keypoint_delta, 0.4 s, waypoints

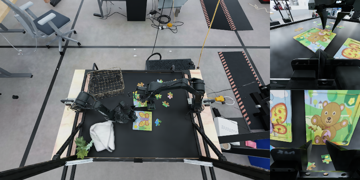R 116 878 305, 0 100 0, -7 0 100, 39. L -11 897 258, 68 39 62, 67 0 -74, 0. Camera 910, 0 91 42, 100 0 0

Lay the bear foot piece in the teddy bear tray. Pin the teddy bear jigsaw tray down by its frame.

R499508493500500505502501496 L500500500500500500500500500
